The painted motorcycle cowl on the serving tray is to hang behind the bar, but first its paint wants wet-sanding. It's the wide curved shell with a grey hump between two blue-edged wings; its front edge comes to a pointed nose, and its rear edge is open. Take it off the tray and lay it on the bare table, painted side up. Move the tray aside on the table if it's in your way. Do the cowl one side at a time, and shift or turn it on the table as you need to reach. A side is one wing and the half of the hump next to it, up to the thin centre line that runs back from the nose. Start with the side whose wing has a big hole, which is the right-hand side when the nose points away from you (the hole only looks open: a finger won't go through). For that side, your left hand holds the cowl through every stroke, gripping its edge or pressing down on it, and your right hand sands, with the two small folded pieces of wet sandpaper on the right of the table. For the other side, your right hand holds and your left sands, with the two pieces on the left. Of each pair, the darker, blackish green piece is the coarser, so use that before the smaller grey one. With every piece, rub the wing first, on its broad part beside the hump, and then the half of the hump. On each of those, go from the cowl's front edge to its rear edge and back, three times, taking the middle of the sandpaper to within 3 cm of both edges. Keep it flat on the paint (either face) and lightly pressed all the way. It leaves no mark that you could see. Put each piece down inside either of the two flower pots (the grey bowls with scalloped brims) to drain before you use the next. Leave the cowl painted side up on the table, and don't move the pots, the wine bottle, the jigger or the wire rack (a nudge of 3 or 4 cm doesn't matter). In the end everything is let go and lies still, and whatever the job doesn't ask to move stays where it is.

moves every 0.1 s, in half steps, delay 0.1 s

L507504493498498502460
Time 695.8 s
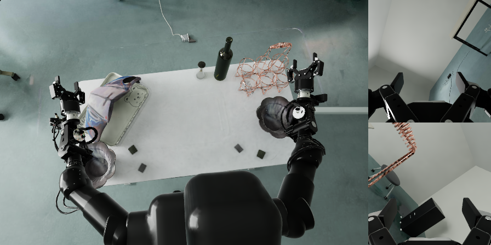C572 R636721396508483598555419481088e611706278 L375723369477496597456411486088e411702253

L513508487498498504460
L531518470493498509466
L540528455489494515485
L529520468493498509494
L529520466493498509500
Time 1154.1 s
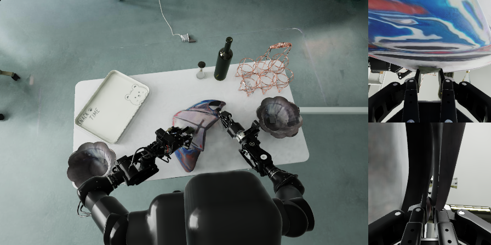C572 R546778352444518580494402518010e604731252 L511769322564546562575482437033e421719247

R503518492 L517498489503502506490
R503520492 L517498489503504506490
R501520492 L515500489505504506490
R503518492 L515500489505504506490
R503518492 L515500489503502506490
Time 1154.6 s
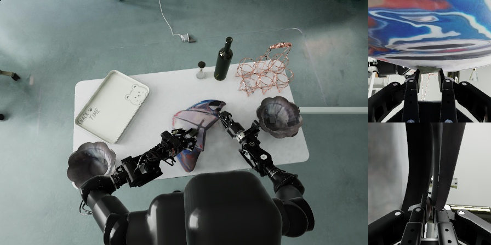C572 R546778352444518580494402518010e604731252 L516768319563546562574489433033e422719248

R503520492 L517500489504502504490
R501520492 L517500487504504502490
R501518492 L515500489502504504490
R503518492 L515500491502504504490
R503520492 L517500489501504506490
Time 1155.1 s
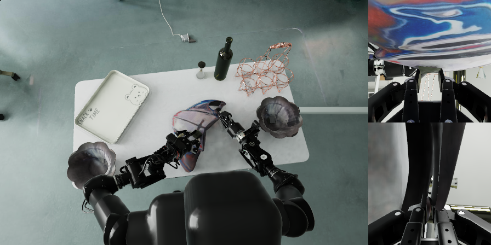C572 R546778352444518580494402518010e604731252 L520767316563547562572494431033e424720250

R503520492 L511502493501502508490
R503518492 L511502493501502506490
R503518492 L509504493505500510490
R503518492 L506504495507500517490
R501518492 L509504493508500519490
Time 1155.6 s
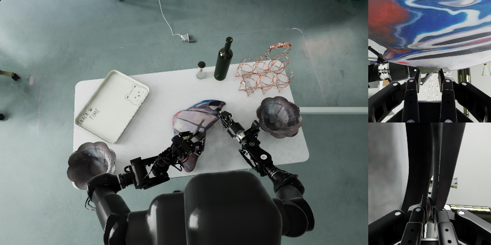C572 R546778352443518580494402518010e604731252 L523767315560549563571503429033e427721251

R501520492 L509504493508500519490
R503520492 L506506495503500510490
R503518492 L502508496
R503518492 L496506502
R503520492 L494506501
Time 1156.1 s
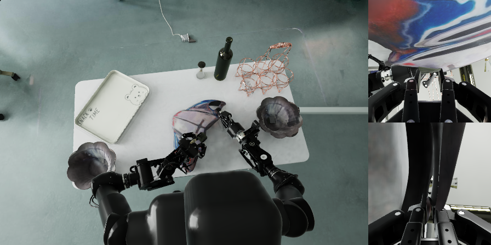C572 R546778352443518580494402518010e604731252 L525767314556552565570513429033e430722253

R501518492 L494506501
R503518492 L492506501
R503520492 L494506501
R503520492 L494506501
R503518492 L494506501
R503518492 L494504501
R503520492 L496504502
R501520492 L496504502
R503518492 L496504502
R503518492 L496502502
R503520492 L496502502
R501520492 L496504502
R503518492 L496504502
R503518492 L496502502
R503518492 L496502502
R501518492 L496504502
R501520492 L488502505498498498490
R503520492 L479502506498494496490
R503518492 L473504510497494492490
R505518492 L473504514495494490490
R505520492 L473504516497494492490
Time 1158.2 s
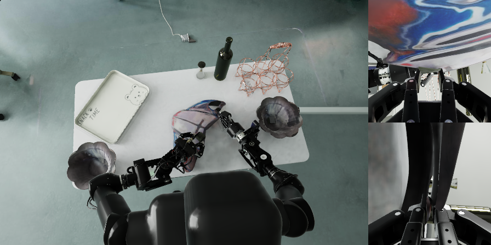C572 R546778352443518580494402518010e604731252 L523767315558550565572507431033e428722252

R505520492 L475504514499496494490
R505518492 L475506512496496496490
R505518492 L475506514496494498490
R505518492 L475506516496494498490
R505520492 L475506516494494498490
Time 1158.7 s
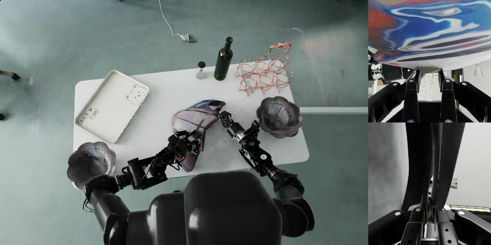C572 R546778352443518580494402518010e604731252 L518768317559548565574500433033e425721250

R505518492 L473508516494494498490
R505518492 L473508514496496496490
R505518492 L473508514496494496490
R505520492 L475508514494494496490
R505518492 L477508512494496496490
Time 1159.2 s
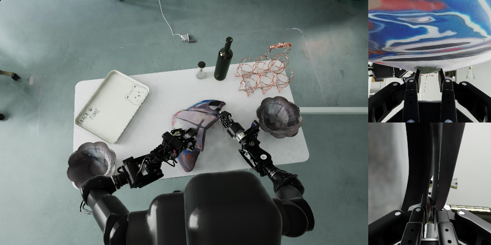C572 R546778352443518580494402519010e604731252 L514768320559548565576493436033e422719248

R505518492 L475508512496496496490
R505518492 L475508512496494496490
R505520492 L477508512496494496490
R505518492 L477508510496496496490
R505518492 L477510510497496494490
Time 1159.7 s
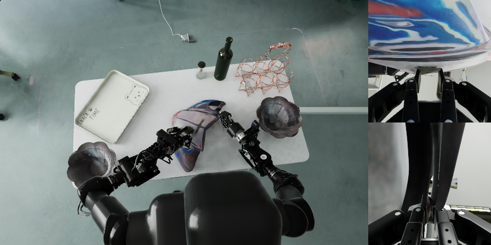C572 R546778352443518580494402519010e604731252 L509769323559547565578487439033e421719247

R505518492 L477510512496494496490
R505520492 L477508512498494496490
R505520492 L477508510498494498490
R505518492 L477510510498494498490
R505518492 L479510510500496496490
